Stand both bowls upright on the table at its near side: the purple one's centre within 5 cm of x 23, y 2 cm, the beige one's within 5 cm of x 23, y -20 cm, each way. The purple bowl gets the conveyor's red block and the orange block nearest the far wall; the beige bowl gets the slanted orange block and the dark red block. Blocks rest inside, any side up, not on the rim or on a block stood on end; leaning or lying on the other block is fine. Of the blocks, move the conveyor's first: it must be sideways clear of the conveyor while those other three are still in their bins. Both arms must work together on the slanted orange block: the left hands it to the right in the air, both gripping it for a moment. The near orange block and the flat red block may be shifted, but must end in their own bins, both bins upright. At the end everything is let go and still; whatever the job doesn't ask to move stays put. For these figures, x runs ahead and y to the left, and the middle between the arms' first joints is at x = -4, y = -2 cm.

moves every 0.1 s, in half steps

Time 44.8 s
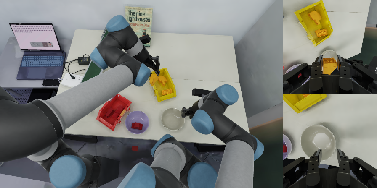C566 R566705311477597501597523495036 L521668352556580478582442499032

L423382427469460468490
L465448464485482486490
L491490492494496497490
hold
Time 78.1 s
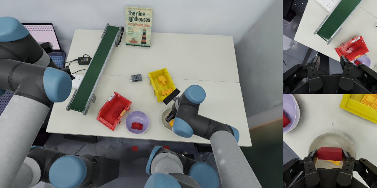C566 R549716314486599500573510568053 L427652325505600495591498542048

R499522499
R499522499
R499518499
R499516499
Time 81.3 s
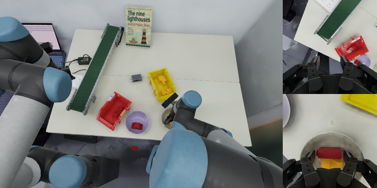C566 R548727314486599500573510568061 L427652325505600495591498542048

hold
hold
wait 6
R500486500
R500474500
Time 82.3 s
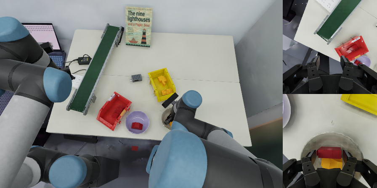C566 R548725314486599500573510568060 L427652325505600495591498542048

R500466503
R500468503
R500468503
R500466500
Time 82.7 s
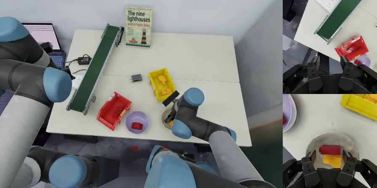C566 R548720314486599500573510568060 L427652325505600495591498542048

R500466500
R500468500
R500480503
R500490503
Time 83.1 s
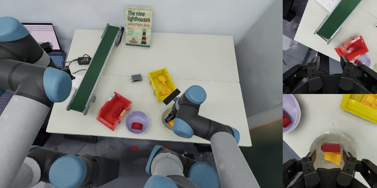C566 R548715314486599500573510568060 L427652325505600495591498542048

hold
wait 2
R502496507497502497500
R508490527496506493500
R517482555492512485500
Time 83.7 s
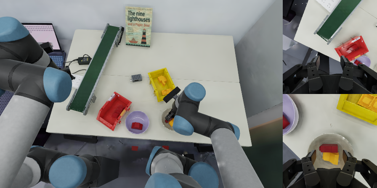C566 R549714317488599499575509566060 L427652325505600495591498542048

R521476586494516478500
R516474611492520471500
R505476631496524466500
R489482643500526465500
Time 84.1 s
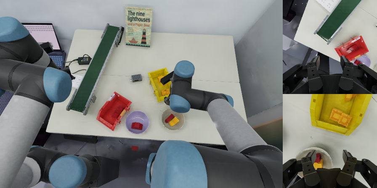C566 R552709338507600496583497555060 L427652325505600495591498542048

R473488645505526466500
R460496638509522470500
R453500620512520473500
R455504592512516478500
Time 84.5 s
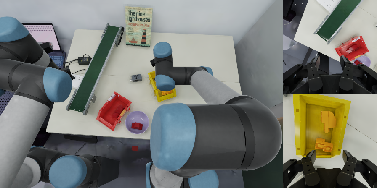C566 R545707362525597500588477542060 L427652325505600495591498542048

R468504558508510486500
R485504525503504494500
R495504506
hold
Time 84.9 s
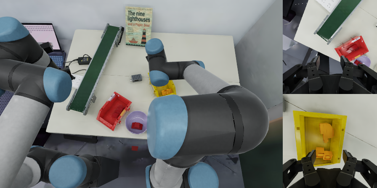C566 R542708367529596501588473538060 L427652325505600495591498542048

hold
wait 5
R501512499499496499461
R503524500500494497461
R503524500500494497462
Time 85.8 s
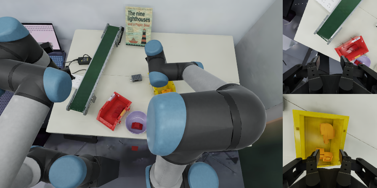C566 R542710368530595502587472540036 L427652325505600495591498542048

R501524499501496499478
R501526496499496499494
R501528496
R501526496
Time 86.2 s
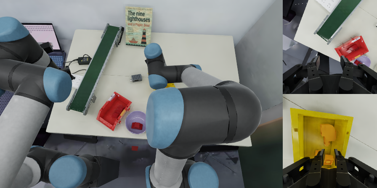C566 R543714368531595502586471542022 L427652325505600495591498542048

R500524497
R501524496
R501520496500498500500
R503518497
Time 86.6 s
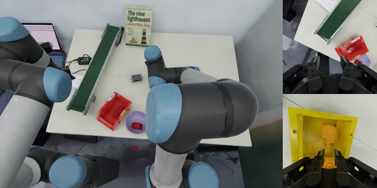C566 R543718368531595503586471542022 L427652325505600495591498542048

R503518497
R504516498
R504514498
R504514498
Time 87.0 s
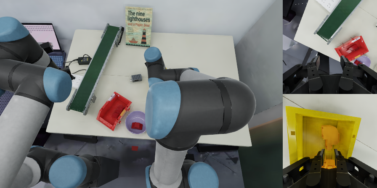C566 R543720368531595503586471543022 L427652325505600495591498542048

R504514498
R504510498
R504508498
R504508498
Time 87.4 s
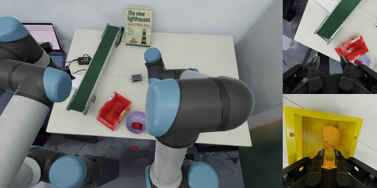C566 R543722368531595503586471543022 L427652325505600495591498542048

R504510498
R504510498
R506508497
R506508497
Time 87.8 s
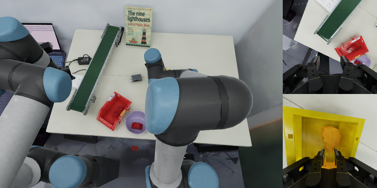C566 R543723369531595503586471543022 L427652325505600495591498542048

R506508497
R504508498
R504508498
R504508498
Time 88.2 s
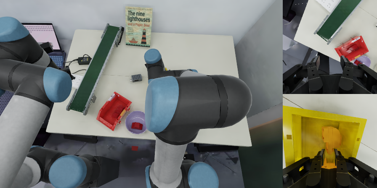C566 R543724369531595503586471543022 L427652325505600495591498542048

R506508500
R507508498
R507508498
R504506498
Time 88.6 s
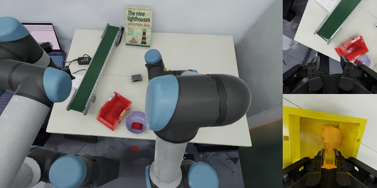C566 R543725369531595503586471543022 L427652325505600495591498542048

R503504497
R503504497
R503504497
R503504497
R503502497
R501502496
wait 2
R500502497500500500478
R500502497500500500478
